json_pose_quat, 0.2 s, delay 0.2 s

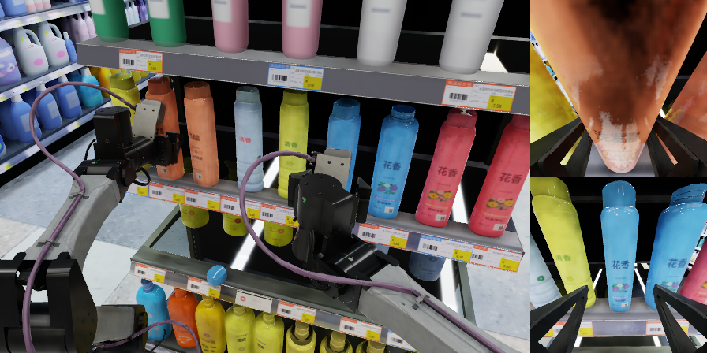R 256 -101 387, 100 0 1, 0 -100 0, 84. L 332 288 374, 98 1 -18, 1 -100 0, 59. Camera -325 -160 765, 80 26 -55, 31 -95 0
{"right": {"position": [0.256, -0.101, 0.387], "rotation": [0.002, 0.705, 0.001, 0.709], "gripper": 0.084}, "left": {"position": [0.332, 0.288, 0.374], "rotation": [0.002, -0.767, -0.005, -0.641], "gripper": 0.059}}

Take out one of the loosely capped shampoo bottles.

{"right": {"gripper": 0.085}, "left": {"position": [0.342, 0.287, 0.370], "rotation": [0.003, -0.759, 0.000, -0.651], "gripper": 0.019}}
